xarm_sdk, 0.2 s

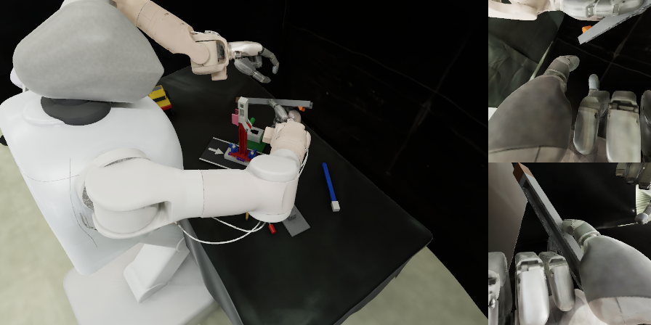R 573 32 179, -3 100 2, -67 -3 74, 20, tips -43 -82 197, -41 -110 196, -22 -78 97, -3 -80 91, 16 -85 80. L 552 27 305, 35 -63 -69, 92 38 13, 31, tips -44 77 196, -43 117 196, -25 78 97, -3 80 93, 15 86 83. Camera -18 -594 950, 36 49 -79, 80 -61 -1
right.set_servo_cartesian([572.6, 32.4, 179.1, 88.8, 42.0, -179.3])
right.set_gripper_position(180)
right.move_thumb(-43.5, -82.3, 197.2)
right.move_index(-41.3, -110.1, 196.3)
right.move_middle(-21.8, -78.3, 97.3)
right.move_ring(-2.6, -79.6, 90.7)
right.move_little(15.7, -85.5, 80.2)
left.set_servo_cartesian([551.7, 26.8, 305.1, 169.6, 45.4, 104.9])
left.set_gripper_position(270)
left.move_thumb(-44.4, 76.9, 195.8)
left.move_index(-42.8, 116.7, 196.2)
left.move_middle(-24.6, 78.4, 97.5)
left.move_ring(-2.9, 80.1, 93.4)
left.move_little(15.0, 85.5, 82.9)

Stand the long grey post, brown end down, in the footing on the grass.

right.set_servo_cartesian([588.2, 23.1, 222.5, 98.3, 40.5, -175.6])
right.set_gripper_position(42)
right.move_thumb(-43.7, -81.9, 197.3)
right.move_index(-41.4, -110.5, 196.4)
left.set_servo_cartesian([551.5, 26.7, 305.0, 169.6, 45.4, 104.9])
left.set_gripper_position(297)
left.move_thumb(-44.2, 77.3, 195.7)
left.move_index(-42.6, 116.2, 196.0)
left.move_middle(-24.7, 78.4, 97.4)
